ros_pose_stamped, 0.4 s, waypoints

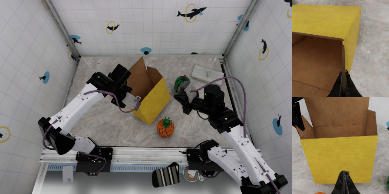R 214 -128 291, 55 73 -39, 79 -61 -2, 0. L 219 98 238, 16 -31 -94, -82 48 -30, 2. Camera -165 -14 946, 50 4 -87, 2 -100 -3
right_pose: {position: {x: 0.2136, y: -0.1276, z: 0.2912}, orientation: {x: -0.750, y: -0.365, z: -0.492, w: 0.250}}
right_gripper: {position: 0.0000}
left_pose: {position: {x: 0.2194, y: 0.0984, z: 0.2382}, orientation: {x: 0.477, y: -0.861, z: 0.179, w: 0.005}}
left_gripper: {position: 0.0024}

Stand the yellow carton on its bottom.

right_pose: {position: {x: 0.2136, y: -0.1274, z: 0.2910}, orientation: {x: -0.749, y: -0.366, z: -0.492, w: 0.250}}
left_pose: {position: {x: 0.1971, y: 0.0959, z: 0.2360}, orientation: {x: 0.473, y: -0.853, z: 0.181, w: -0.123}}
left_gripper: {position: 0.0000}
